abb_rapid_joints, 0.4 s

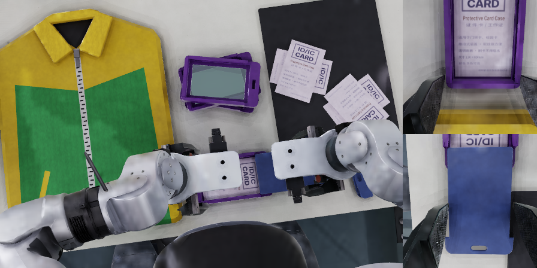R joints -18 -64 40 -23 4 31 52, 171 -134 21, -1 41 -91, 100 0 -1, 59. L joints -45 33 -65 -28 -11 75 -36, 172 5 17, 0 -35 -94, -100 0 0, 66. Camera 93 17 987, 15 -2 -99, -14 -99 0
T_ROB_R: MoveAbsJ [-18.1,-63.9,40.2,-23.3,4.3,31.2,51.8], vmax, fine, tool0;
T_ROB_R: g_MoveTo 59.2;
T_ROB_L: MoveAbsJ [-44.7,32.9,-64.5,-28.2,-10.6,75.3,-35.7], vmax, fine, tool0;
T_ROB_L: g_MoveTo 66.2;

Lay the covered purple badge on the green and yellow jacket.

T_ROB_R: MoveAbsJ [-19.5,-61.9,41.6,-25.0,3.4,35.2,51.7], vmax, fine, tool0;
T_ROB_R: g_MoveTo 47.4;
T_ROB_L: MoveAbsJ [-44.5,33.1,-64.5,-28.1,-10.6,75.6,-35.5], vmax, fine, tool0;
T_ROB_L: g_MoveTo 51.8;
